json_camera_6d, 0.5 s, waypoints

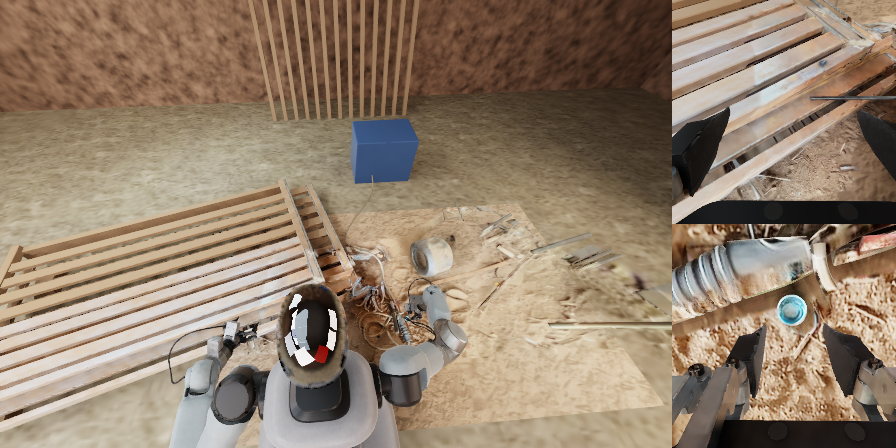R 440 542 1495, -16 62 77, 3 -77 63, 42. L -384 423 1111, 18 -25 95, 98 16 -14, 92. Camera 1562, -1 -63 -77
{"right": {"position": [0.440, 0.542, 1.495], "rotation": [-0.987, -0.124, -0.103, 0.031, -0.775, 0.632], "gripper": 0.042}, "left": {"position": [-0.384, 0.423, 1.111], "rotation": [0.115, -0.954, -0.275, 0.977, 0.158, -0.140], "gripper": 0.092}}

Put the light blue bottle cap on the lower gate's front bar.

{"right": {"position": [0.433, 0.571, 1.530], "rotation": [-0.985, -0.135, -0.110, 0.036, -0.777, 0.628], "gripper": 0.043}, "left": {"position": [-0.384, 0.423, 1.111], "rotation": [0.115, -0.954, -0.275, 0.977, 0.158, -0.140], "gripper": 0.092}}
